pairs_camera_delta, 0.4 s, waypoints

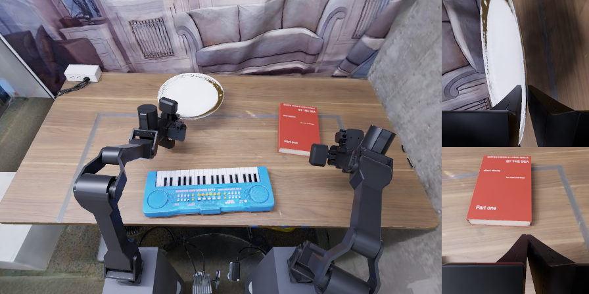R 351 16 781, 3 -20 98, 99 10 -1, 0. L -164 -115 936, 35 -48 80, -17 81 56, 4. Camera 822, 3 -56 -83

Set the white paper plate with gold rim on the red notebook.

R: grip=+1 | L: position x=+137 y=-14 z=+8 rotation rx=-1.0 ry=+8.0 rz=+12.1 grip=-4
